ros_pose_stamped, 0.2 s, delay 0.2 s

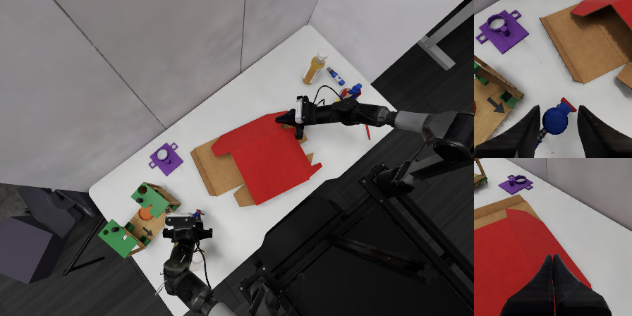R 414 -101 172, 58 62 -53, 73 -69 0, 0. L 336 333 158, 44 -35 -83, -62 -78 1, 38. Camera 280 197 948, 15 -13 -98, -62 -78 1
right_pose: {position: {x: 0.4136, y: -0.1010, z: 0.1715}, orientation: {x: -0.803, y: -0.345, z: -0.447, w: 0.192}}
right_gripper: {position: 0.0000}
left_pose: {position: {x: 0.3356, y: 0.3329, z: 0.1582}, orientation: {x: 0.903, y: -0.313, z: 0.276, w: 0.100}}
left_gripper: {position: 0.0377}

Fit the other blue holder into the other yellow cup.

right_pose: {position: {x: 0.4135, y: -0.1011, z: 0.1714}, orientation: {x: -0.803, y: -0.345, z: -0.447, w: 0.192}}
left_pose: {position: {x: 0.3210, y: 0.3455, z: 0.1937}, orientation: {x: 0.909, y: -0.287, z: 0.288, w: 0.088}}
left_gripper: {position: 0.0385}
